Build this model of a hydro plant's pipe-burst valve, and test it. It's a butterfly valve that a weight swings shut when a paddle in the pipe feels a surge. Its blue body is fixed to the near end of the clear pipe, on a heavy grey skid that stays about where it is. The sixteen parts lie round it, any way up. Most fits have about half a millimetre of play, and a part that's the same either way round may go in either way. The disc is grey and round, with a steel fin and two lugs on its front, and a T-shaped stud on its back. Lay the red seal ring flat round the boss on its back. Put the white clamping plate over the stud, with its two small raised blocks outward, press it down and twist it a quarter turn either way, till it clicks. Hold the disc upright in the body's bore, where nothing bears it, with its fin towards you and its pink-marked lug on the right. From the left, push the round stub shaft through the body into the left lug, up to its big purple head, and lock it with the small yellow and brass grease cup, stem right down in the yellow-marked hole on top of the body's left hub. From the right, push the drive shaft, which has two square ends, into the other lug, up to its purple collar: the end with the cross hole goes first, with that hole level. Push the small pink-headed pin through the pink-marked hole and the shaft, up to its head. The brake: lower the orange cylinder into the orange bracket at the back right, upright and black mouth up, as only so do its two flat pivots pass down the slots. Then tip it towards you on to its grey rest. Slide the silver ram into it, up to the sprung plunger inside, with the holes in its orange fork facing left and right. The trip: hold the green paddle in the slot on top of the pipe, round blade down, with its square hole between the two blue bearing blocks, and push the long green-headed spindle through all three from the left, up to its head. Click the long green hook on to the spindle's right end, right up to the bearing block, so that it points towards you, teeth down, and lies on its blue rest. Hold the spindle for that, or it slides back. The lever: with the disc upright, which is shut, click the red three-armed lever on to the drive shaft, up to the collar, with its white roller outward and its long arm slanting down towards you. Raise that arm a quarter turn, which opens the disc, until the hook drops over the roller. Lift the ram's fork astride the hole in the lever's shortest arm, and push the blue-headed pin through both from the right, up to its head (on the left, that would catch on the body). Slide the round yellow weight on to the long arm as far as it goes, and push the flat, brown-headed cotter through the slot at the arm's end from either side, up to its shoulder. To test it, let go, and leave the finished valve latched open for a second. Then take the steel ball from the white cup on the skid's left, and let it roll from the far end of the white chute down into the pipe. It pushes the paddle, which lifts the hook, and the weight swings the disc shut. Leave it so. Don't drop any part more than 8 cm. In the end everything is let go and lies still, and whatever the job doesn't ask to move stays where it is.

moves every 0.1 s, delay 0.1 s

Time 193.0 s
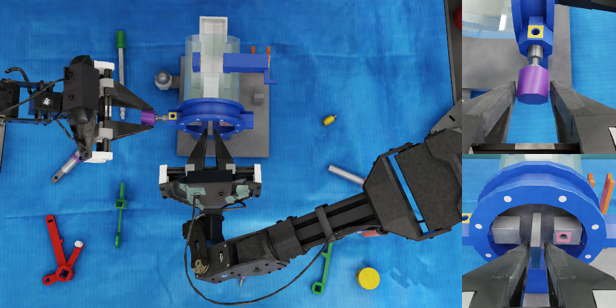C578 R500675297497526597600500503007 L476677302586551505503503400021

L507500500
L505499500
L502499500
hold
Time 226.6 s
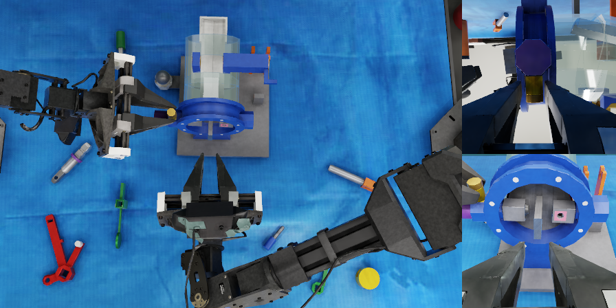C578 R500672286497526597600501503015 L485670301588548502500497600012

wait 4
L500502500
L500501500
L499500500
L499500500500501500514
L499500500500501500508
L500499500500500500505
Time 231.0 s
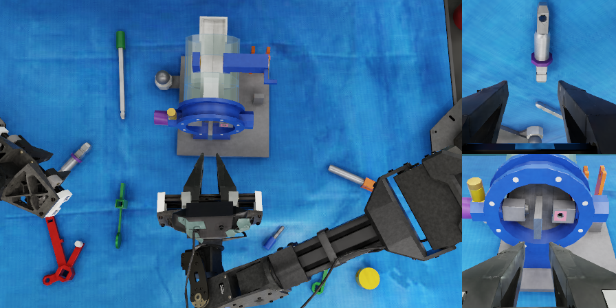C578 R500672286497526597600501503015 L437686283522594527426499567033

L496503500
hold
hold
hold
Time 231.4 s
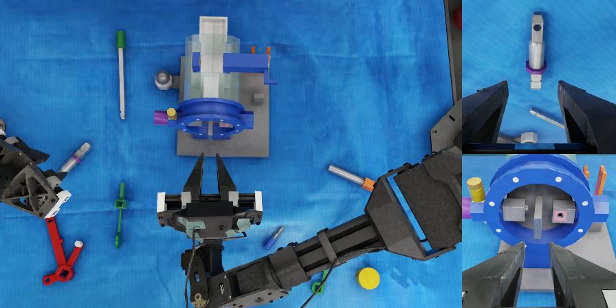C578 R500672286497526597600501503015 L436687283520594527424497565033

hold
hold
hold
L502499499
hold
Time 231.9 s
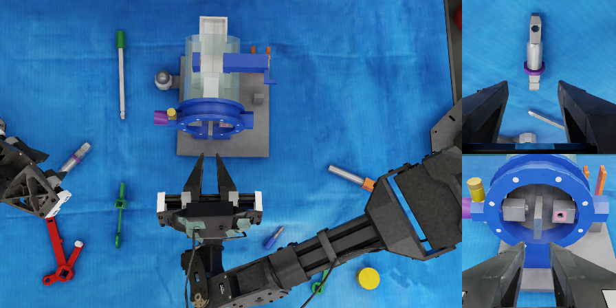C578 R500672286497526597600501503015 L435687283519594528424496565033

hold
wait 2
L501511503500501498500
L502520506500502497500
L500520507499502498500
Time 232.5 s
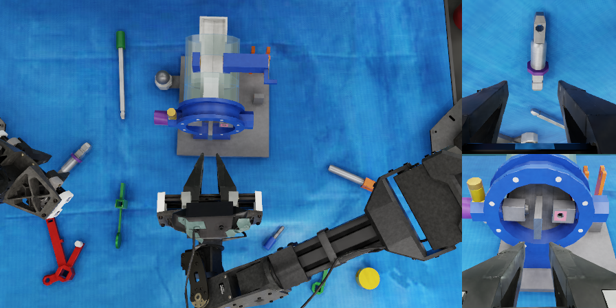C578 R500672286497526597600501503015 L436688283521594528424498565033

L500518508
L500517508
L499516509
L499513508
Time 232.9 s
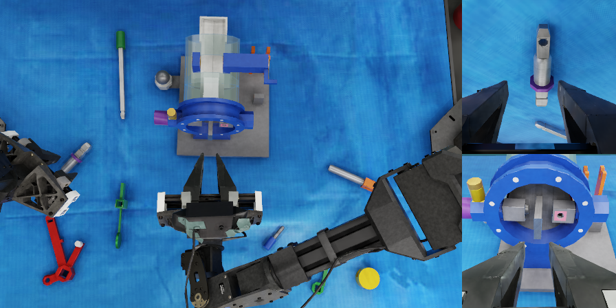C578 R500672286497526597600501503015 L438694284523594526426500567033

L498511507
L497511507
L498511507
L496508507
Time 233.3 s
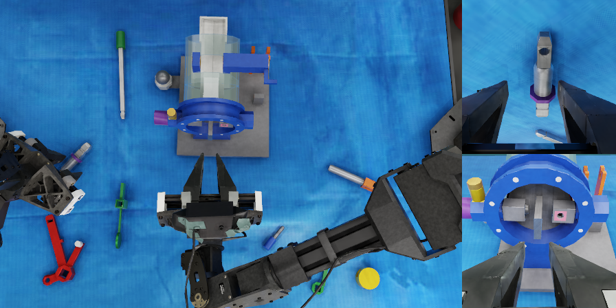C578 R500672286497526597600501503015 L439697285523594526426500567033

L496507506
L496506506
L496505506
L496504506
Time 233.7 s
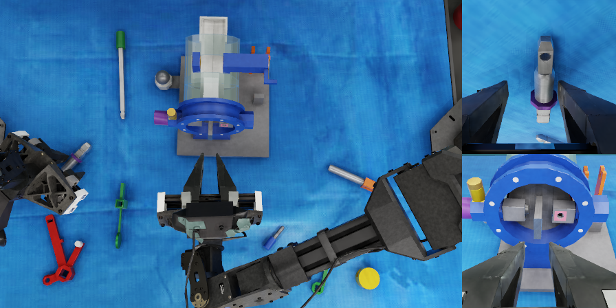C578 R500672286497526597600501503015 L439699285523594526426500567033

L495503505
L495502505
L494502505501499501467
L495502505501499501467
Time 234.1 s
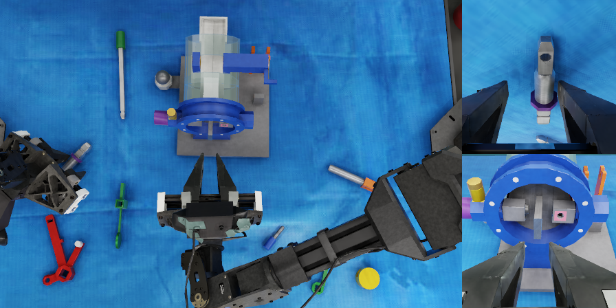C578 R500672286497526597600501503015 L439699285523594526426500567033

L496501503501499500481
L497501502500499500487
L497501502500500500487
L498501501500500500487
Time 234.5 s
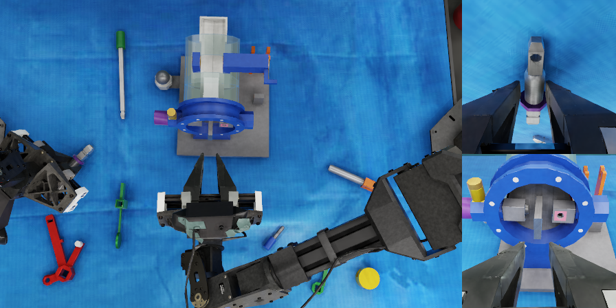C578 R500672286497526597600501503015 L439700286523594527426500567014

L498501501
L498501501
L498501501
L498501501
L498501501
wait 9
R497503497495495496516 L498494501
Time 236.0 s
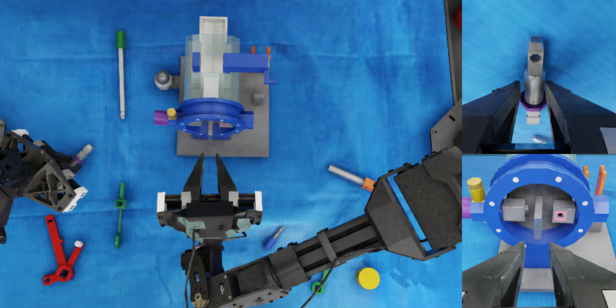C578 R500672286497526597600501503015 L439700286524593526426500567014

R494508495489491493516 L498487501
R494510494485489491509 L501481500
R494508493483488492500 L503478498
R495508490482487493500 L505484497
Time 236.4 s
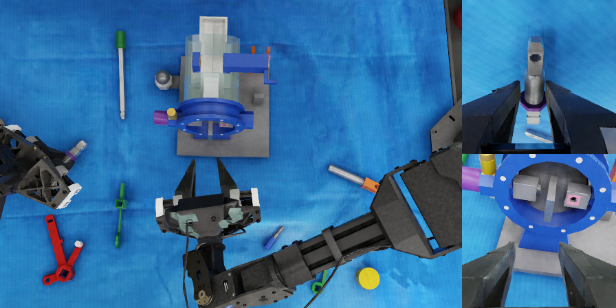C578 R499676285491535593599493512030 L437697287522594527426498567014

R495509490483487493500 L506490496
R496509488483487493500 L507494496
R497509487483487494500 L507495495
R498508485482487495500 L507496496
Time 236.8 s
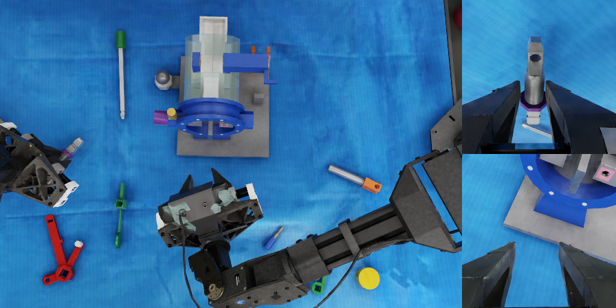C578 R496681280480557580594486533030 L436694287521594528425497566014

R498507484483487496500 L508496496
R498504483482487497500 L506496496
R499504481482486497500 L504498498
R500502479483486498500 L502499499
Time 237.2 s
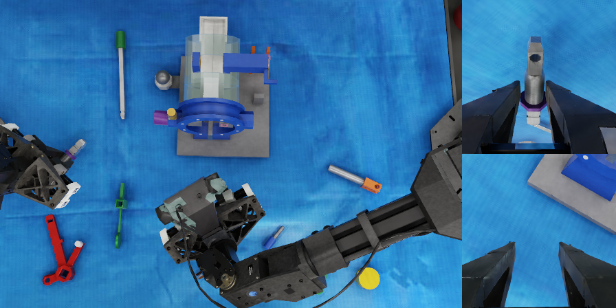C578 R496685273472573562585489551030 L438693287523594527425499566014

R500500478482486499500
R501497476482485501500
R502495475482486502500
R503492476483487503500 L513493496504504501490
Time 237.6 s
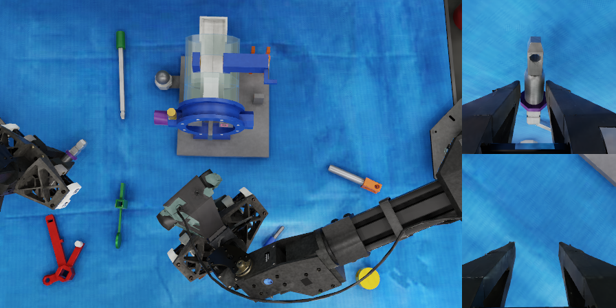C578 R496687264464584540573498568030 L438693287523594527425499566014

R503490475483487503500 L526487493508509501490
R502491483488491503500 L523489493507508501490
R503490485489493504500 L525488492508509501490
R504489485488492504500 L529486491510511502490
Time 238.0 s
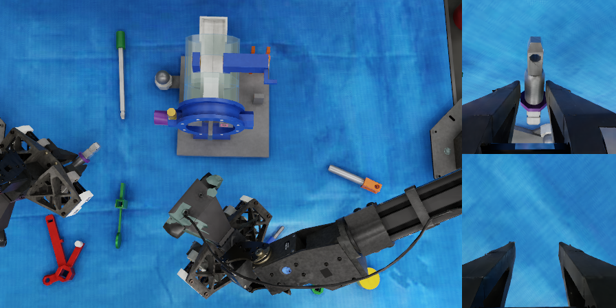C578 R498685256458589520562512578030 L445689285525592531431494572014

R503488484488491504500 L531485491510511502490
R505486484487492505500 L532484490510511501490
R506483484487492506500 L533483490511512501490
R506482485487493507500 L532483490510511501490
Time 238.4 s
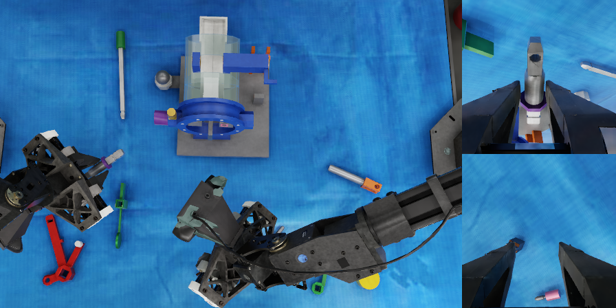C578 R500682249453588503552525582030 L456684282528588539441484579014

R508481486487494507500 L533483490510512501490
R509479487487494508500 L535482490511512501490
R509480488488494508500 L532484491510511501490
R510477491487496510500 L533483489510511500490
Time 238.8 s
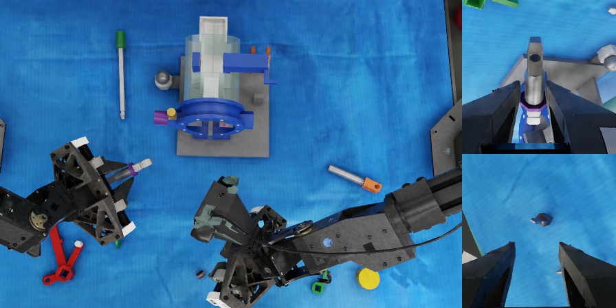C578 R503676243447584486541539582030 L468678279533583545454473584014

R512475494487497511500 L535481489511512500490
R511475496488499511500 L533482489510512500490
R511476501488501511500 L533482489510512500490
R512475505488503512500 L535481489511512500490
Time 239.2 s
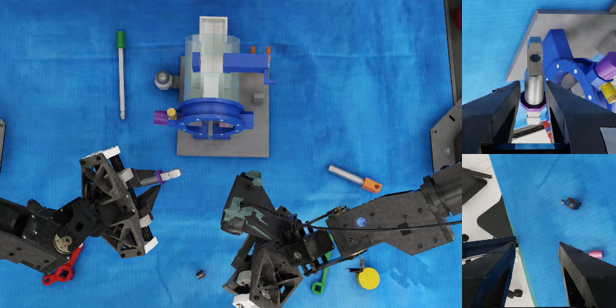C578 R508669240440576473531553579030 L478673276538578550464463586014

R511477508489504512500 L533481489510512500490
R509481512492506511500 L534480489510512500490
R507484515493507510500 L536479489511512500490
R506487515495507509500 L533481490510511500490
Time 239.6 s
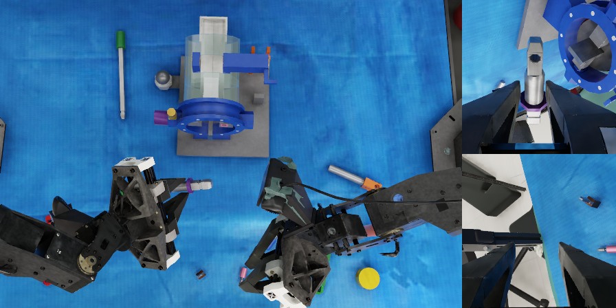C578 R513660242429562466524566571030 L491667272545572553479450584014

R507487521496509509500 L534479490510511500490
R509487527497512510500 L536478490510512500490
R506491524498511508500 L527482494508509499490
R507495529498514506500 L514489498504504499490
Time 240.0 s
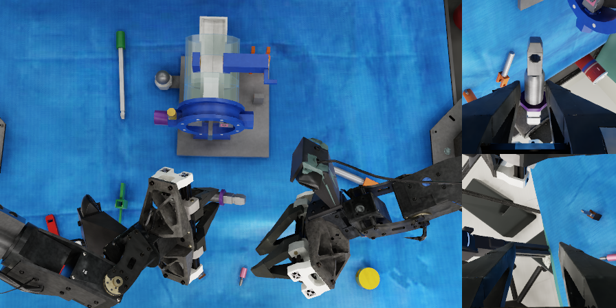C578 R516655247420551469520571567030 L503662268552566554492440580014

R509497532498515505500 L506492501
R510498532499514505500 L503494502
R507500525500510504500 L502494503
R505503521501508502500 L501495503
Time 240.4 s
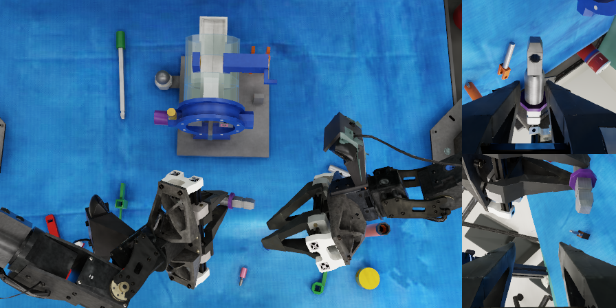C578 R519651256413544480523575562030 L505660267553565554494439579014

R504505520502508501500 L502494503
R504506519502508501500 L502494503
R503506517501507500500 L501495501
R503506515502506500500 L500497500
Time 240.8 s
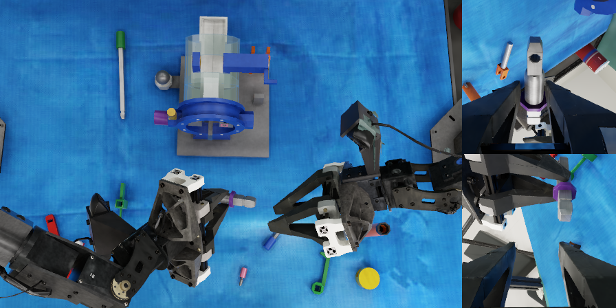C578 R521651261410542486526575561030 L505660268553565555494438579014

R502505514502506500500 L500497500
R502506513502506500500 L500497500
R502506513502505500500 L500497500
R502506511502504500500 L500497500
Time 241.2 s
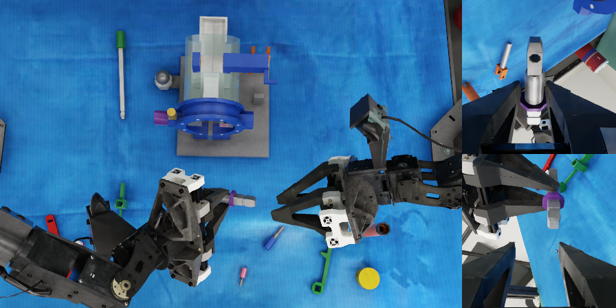C578 R522650265409540491527575560030 L505660268553565555494438578014

R501506508501503499500
R500506506
R500507505
R499507505
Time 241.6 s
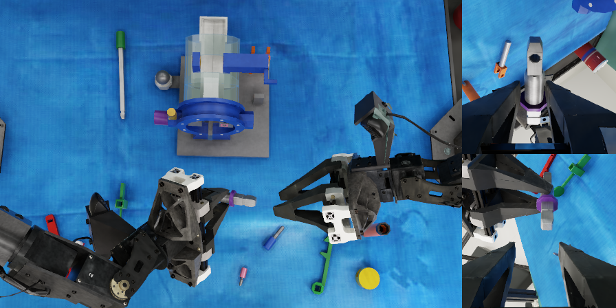C578 R523650266409540493528575560030 L505659268553564555494438579014

R499507505
R499507504
R500506503
R500504502
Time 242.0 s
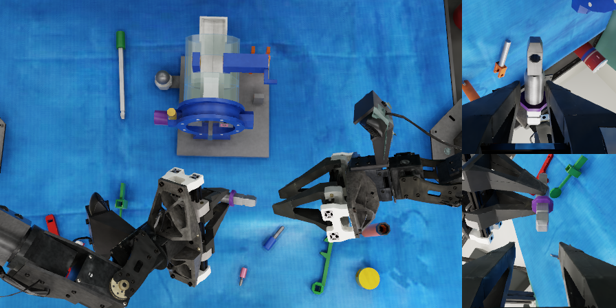C578 R523651267409540494529575560030 L505659268553564555493439579014

R499502501
hold
hold
hold
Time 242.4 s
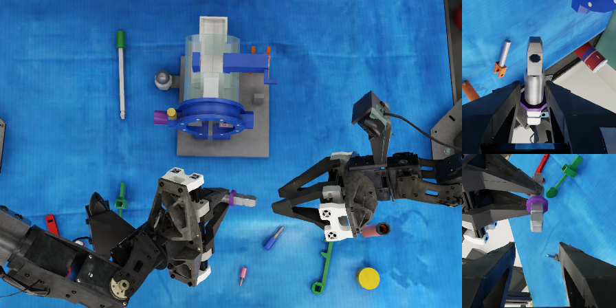C578 R523652267409541495530574560030 L505659268553564555493439579014

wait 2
R492503499
R485506499498501501500
R481505499497502501500
R482501498498501502500
R485499498
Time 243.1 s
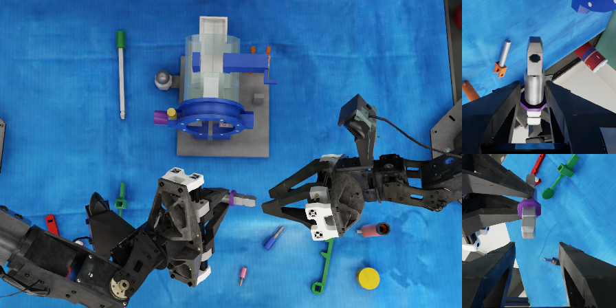C578 R519656267409542495532574559030 L505659268553564555493439579014

R487498498
R488497499
R488497498
R490496499
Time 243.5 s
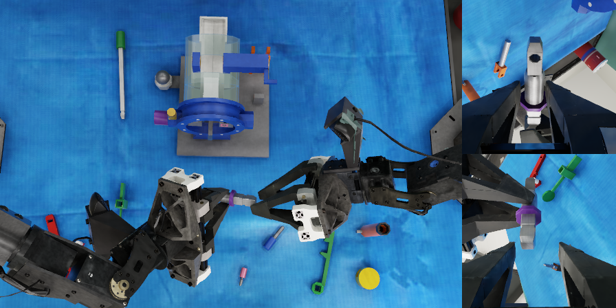C578 R516658267409542495531574559030 L505659268553564555493439579014

R491495498
R490495499
R492495499
R494494499
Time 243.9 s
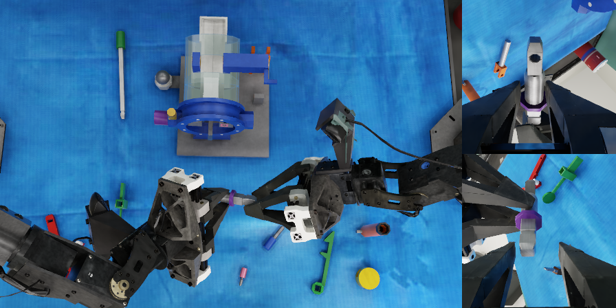C578 R514658267409542495531574559030 L505659268553564555493439579014

R496493499
R496493499
R496494500499501502470
R496493499499501502470
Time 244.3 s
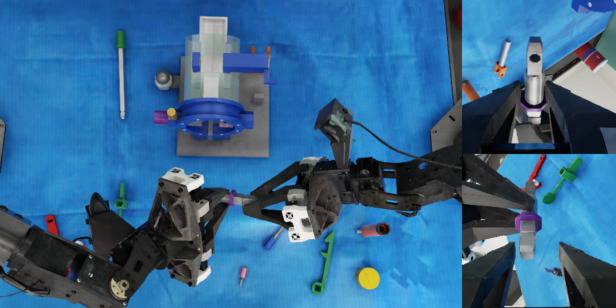C578 R513658267409542495531575559023 L505659268553564555493439579014

R498496500499501501484
R499498499499500501490
R499498500499500501490
R499497500500500501490
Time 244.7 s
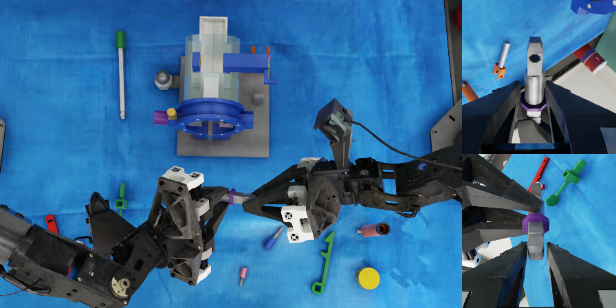C578 R513657266409541495531575558011 L505659269553565555493439579014

R499498500
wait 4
L501501500500500500514
L500501500500500500509
L500501500500500500506
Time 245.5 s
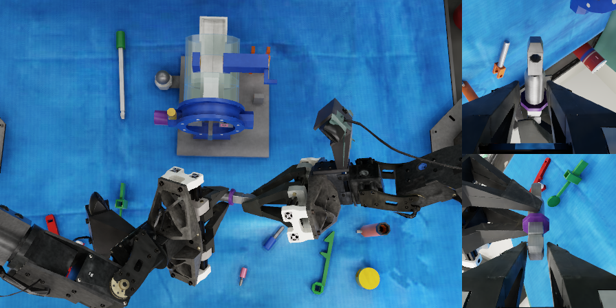C578 R513657266409540495530576558011 L505659268553564555493438578019

hold
hold
hold
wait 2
L494494495
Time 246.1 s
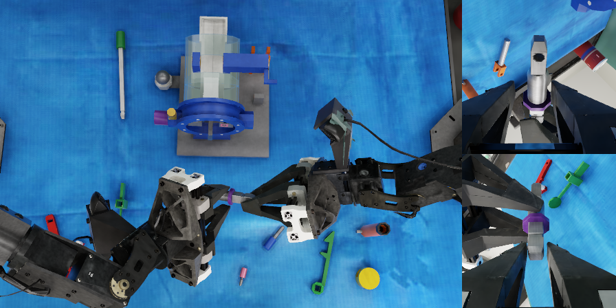C578 R512657266408540495530576558011 L506659268554564555494438578023

L489488489
L485482484
L484479481
L489484487
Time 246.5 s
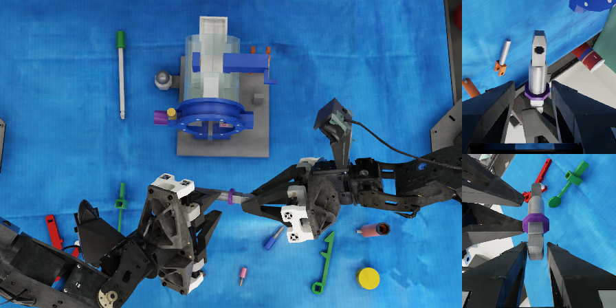C578 R512657266409540495530576558011 L502656265553564556493438578023

L496492494
L499496499
L500497500
L500497500
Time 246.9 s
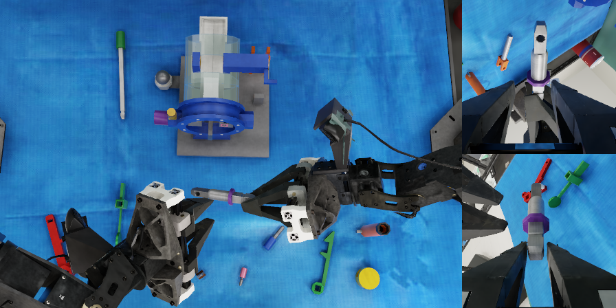C578 R512657266409540495530576558011 L500654263553564555493438579023

L500497500
L500497500
hold
hold
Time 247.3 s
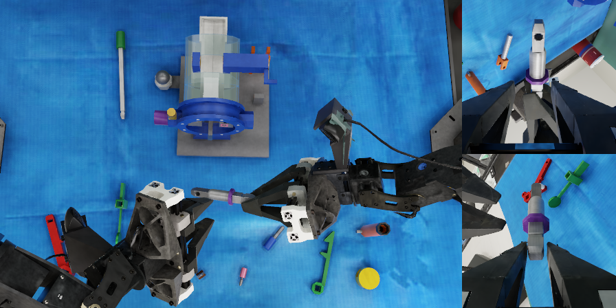C578 R513657266409540495530576558011 L500653263553564555493438578023

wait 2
R506501510507496500490
R512502520514493500490
R518504525517490501490
R521507524518487502490
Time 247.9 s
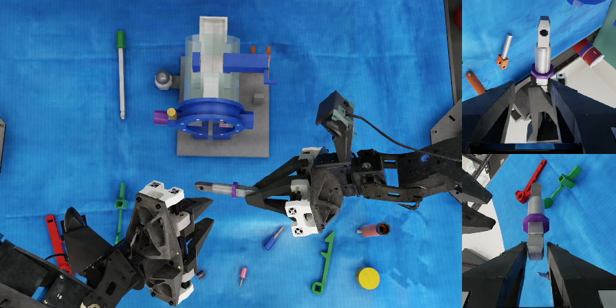C578 R514658270409541494527569567011 L500653263553564555493438578023

R524510524520487503490
R526512527521488505490
R526510530520491507490
R527510531519493507490
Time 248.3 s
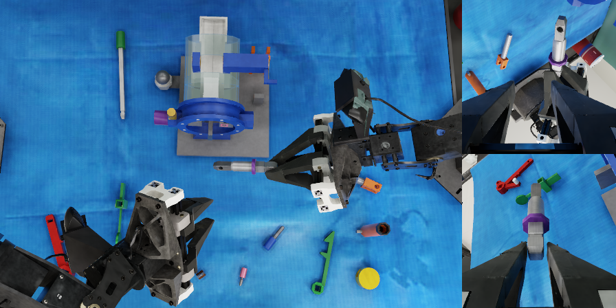C578 R522661280408538491513552584011 L500653263553564555493438579023

R521507523514495505490
R524510519513495504490
R529513519514495505490
R530514519513496504490
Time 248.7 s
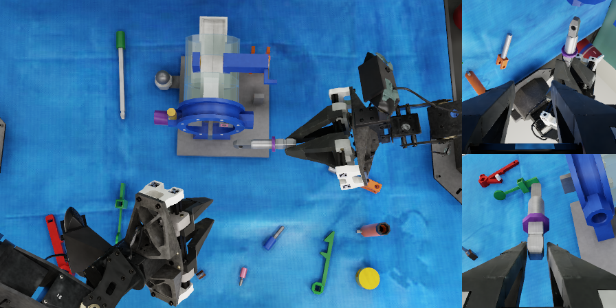C578 R529664289406534491504536593011 L500653263553564555493438579023

R531517516513496504490
R531521512513496504490
R529522509512496503490
R520515504506498502490
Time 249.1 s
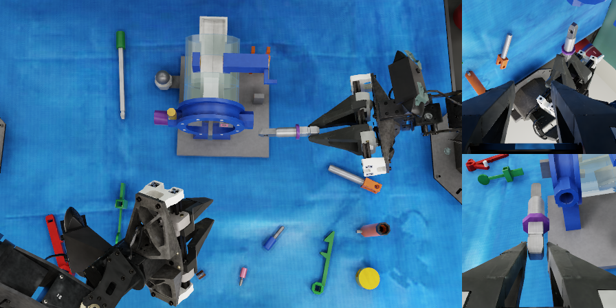C578 R539669295405529492497519598011 L500653263553564555493438579023

R510513506507501501490
R504514509509503501490
R504515511509504501490
R504512509507504501490
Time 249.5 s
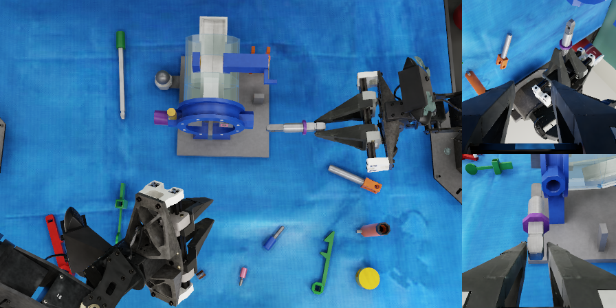C578 R541673298404526495497507600011 L500653263553564555493438579023

R501509507504504500490
R499508504502503499490
R497506503502502499490
R494504501
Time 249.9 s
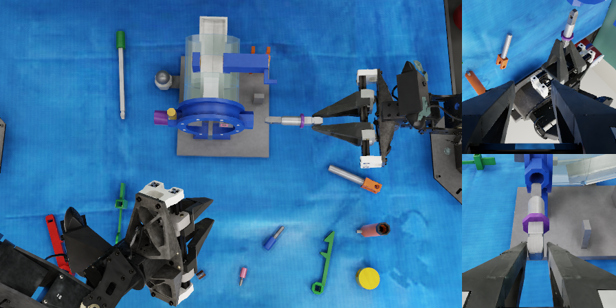C578 R541675301403526501501501600011 L500653263553564555493438579023

R496503500
R496502499
R495501498
R497501498
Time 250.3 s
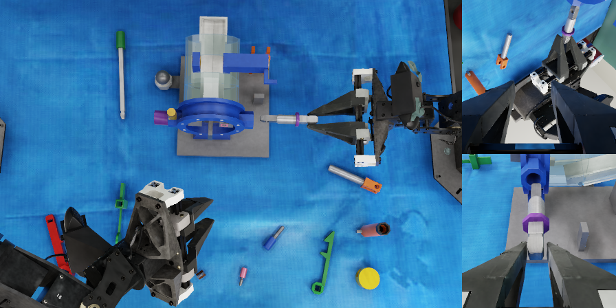C578 R539676302403526502502499600011 L500653263553564555493438579023

R499502497
R500501498
R500501498
R501501497
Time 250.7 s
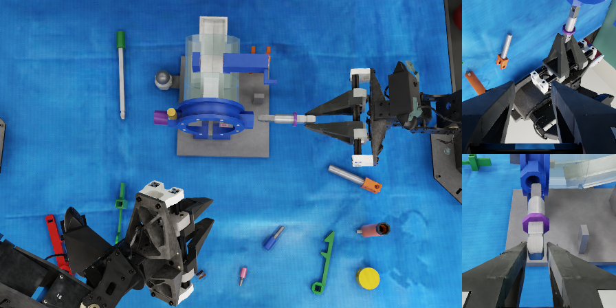C578 R538676302403526502502499600011 L500653263553564555493438579023

R501501497
R501501498
hold
hold
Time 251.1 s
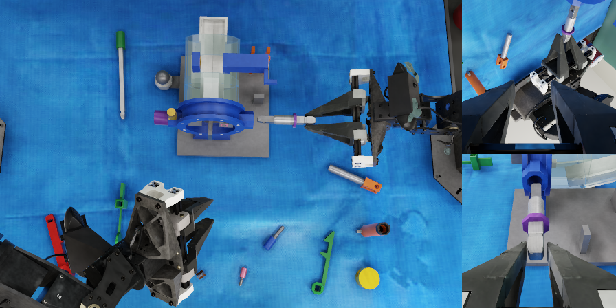C578 R538676301403526501501499600011 L500653263553564555493438579023

hold
R499501499
R498501499499500500490
R496501499498500500490
R494501500
R492500501498500501490
R492499501
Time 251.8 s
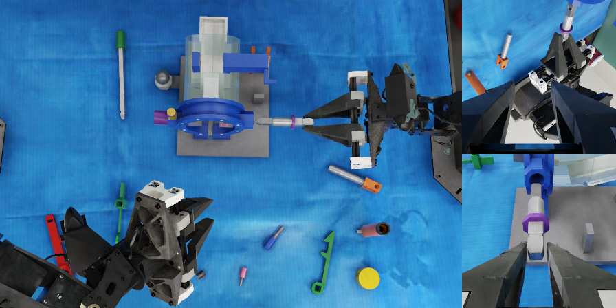C578 R537677301403526501501501600011 L500653263553564555493438579023

R490499501
R489499500
R492499500
R492499500
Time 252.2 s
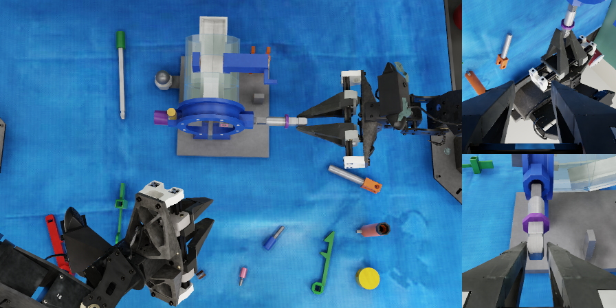C578 R535677301403525501501501600011 L500653263553564555493438579023

R491500500
R492499500
R493500500
R493499501
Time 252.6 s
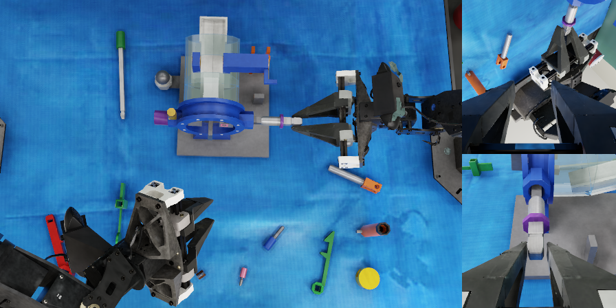C578 R533677301403525501501501600011 L500653263553564555493438579023

R494499501
R496499501
R497500500
R498500500
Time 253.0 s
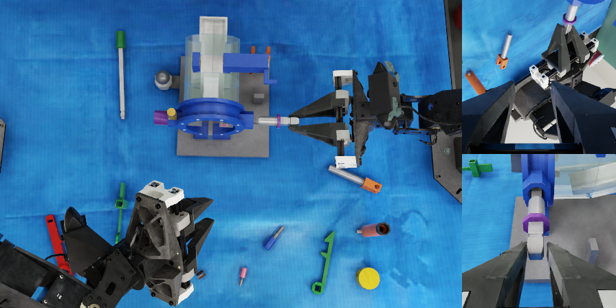C578 R531677301403525500501502600011 L500653263553564555493438579023

R498499500
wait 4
R498500501
R495499500499499499490
R494500500
R494499500
